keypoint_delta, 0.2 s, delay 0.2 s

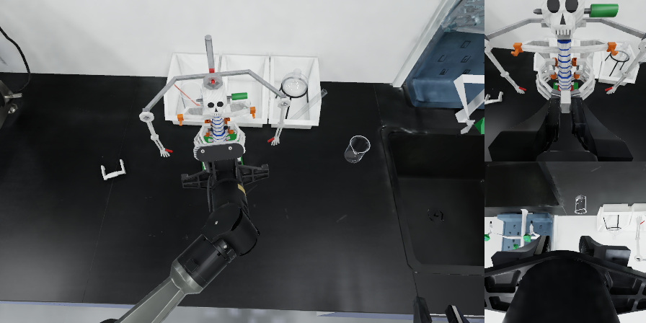R 320 571 28, 18 50 85, -98 4 19, 33. L -39 571 312, -12 51 85, 99 1 13, 11. Camera 839, 0 88 47, 100 0 0

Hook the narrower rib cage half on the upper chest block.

R500500500505500499496500501 L497497508495496502517497505
